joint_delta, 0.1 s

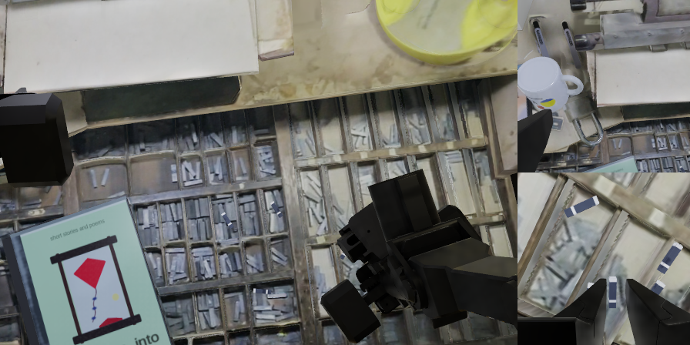R joints 16 109 35 -2 1 -18, 278 -156 -95, 23 5 -97, 54 -84 9, 12. L joints -1 70 74 -45 1 -1, 350 224 277, 76 -2 -65, -1 -100 2, 86. Camera 98 12 797, 33 -2 -94, -5 -100 0

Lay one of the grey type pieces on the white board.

R499517500519498496500
